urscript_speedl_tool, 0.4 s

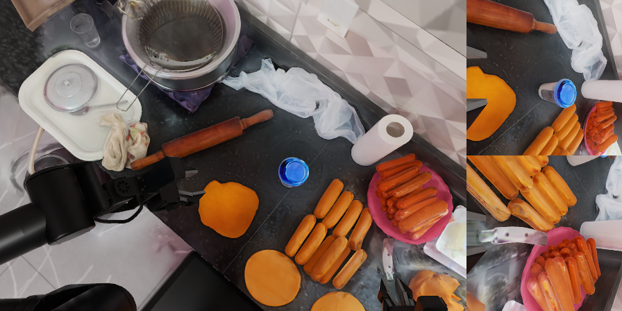R 367 927 -69, 0 71 70, 100 -1 0, 27. L -88 847 158, 66 71 25, 35 0 -94, 45. Camera 1026, 0 97 26, 100 0 0

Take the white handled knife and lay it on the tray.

speedl(in_tool([0.122, -0.202, 0.049, 0.68, 0.00, -0.68]), a=5) # right
rq_move(255) # right
speedl(in_tool([0.101, 0.073, 0.072, -0.66, 0.01, 0.65]), a=5) # left
rq_move(146) # left
